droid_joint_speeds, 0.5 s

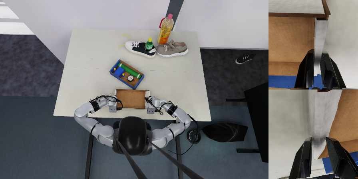R joints -54 -65 55 -20 -42 -29 58, 275 -104 35, 34 17 -92, -3 98 17, 23. L joints -64 72 -75 -22 44 -24 -60, 268 147 21, 34 -1 -94, -2 100 -1, 9. Camera 14 4 1000, 33 0 -95, 6 -100 2

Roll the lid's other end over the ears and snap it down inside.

[-0.11, 0.16, 0.13, 0.00, -0.04, 0.07, 0.35, 0.82, 0.00, -0.02, -0.01, 0.01, -0.01, 0.00, -0.03, 1.00]
